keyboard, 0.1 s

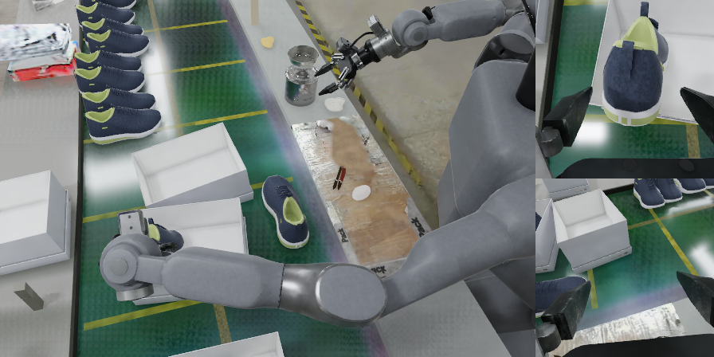R 151 779 1030, -80 60 -5, -6 0 100, 88. L -281 854 493, -21 82 53, 96 7 26, 88. Camera 1039, 0 76 65, 100 0 0

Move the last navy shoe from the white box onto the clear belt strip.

L> a2 f12 w8
